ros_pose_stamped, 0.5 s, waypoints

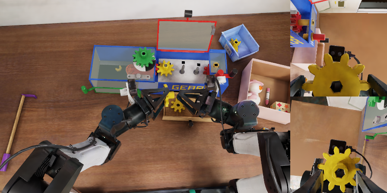R 300 -92 204, 44 90 6, 12 1 -99, 38. L 301 -40 203, 52 -85 -2, 2 -1 100, 69. Camera 28 23 885, 37 -1 -93, -5 -100 -1
right_pose: {position: {x: 0.3001, y: -0.0924, z: 0.2039}, orientation: {x: -0.676, y: 0.117, z: -0.201, w: 0.699}}
right_gripper: {position: 0.0383}
left_pose: {position: {x: 0.3008, y: -0.0395, z: 0.2034}, orientation: {x: 0.685, y: 0.198, z: 0.187, w: 0.675}}
left_gripper: {position: 0.0687}

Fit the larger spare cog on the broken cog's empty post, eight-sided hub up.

right_pose: {position: {x: 0.3027, y: -0.0716, z: 0.2077}, orientation: {x: -0.671, y: 0.105, z: -0.220, w: 0.700}}
right_gripper: {position: 0.0380}
left_pose: {position: {x: 0.3011, y: -0.0397, z: 0.2043}, orientation: {x: 0.684, y: 0.200, z: 0.187, w: 0.676}}
left_gripper: {position: 0.0554}
